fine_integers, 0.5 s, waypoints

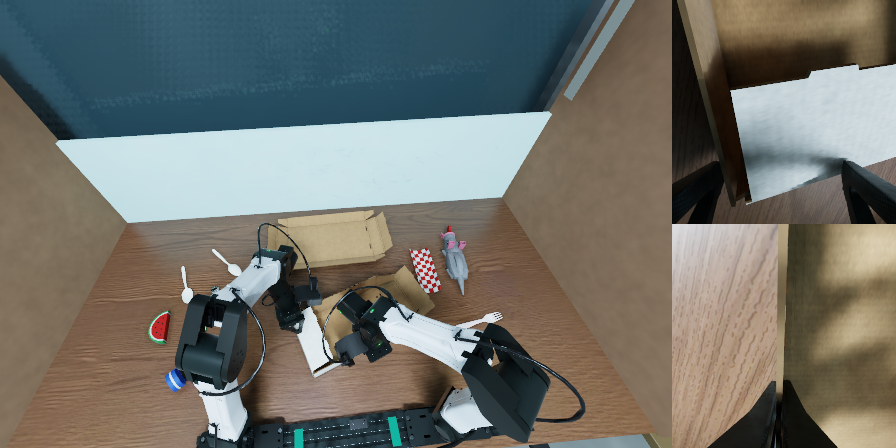R 193 -85 53, 7 2 -100, 93 36 7, 2. L 277 119 67, -25 -19 -95, -93 -23 29, 69. Camera -45 9 872, 65 -4 -76, -8 -100 -2
19271,-8505,5299,17496,25474,846,233,27711,11873,6729,22480,-17197,-1274,6948

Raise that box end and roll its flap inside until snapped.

18868,-8748,4402,17822,25475,418,0,28133,10293,5990,22390,-16582,-1018,6819
